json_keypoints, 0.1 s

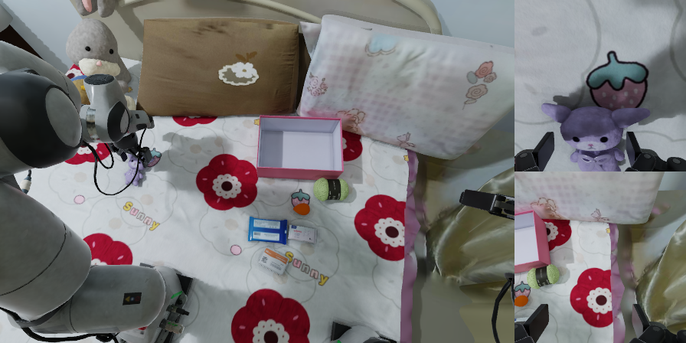R 345 -359 412, 44 -1 -90, -1 -100 1, 90. L 372 557 33, -24 6 -97, -4 -100 -5, 79. Camera 104 23 867, 39 10 -92, 26 -97 0
{"right": {"points": [292.0, -357.1, 519.0, 345.9, -303.8, 411.1, 344.6, -413.4, 412.0]}, "left": {"points": [400.4, 550.3, 149.7, 370.3, 507.9, 30.7, 374.0, 606.8, 35.8]}}

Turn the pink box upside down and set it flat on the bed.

{"left": {"points": [401.4, 531.0, 194.1, 370.6, 488.9, 75.2, 374.8, 587.9, 80.4]}}
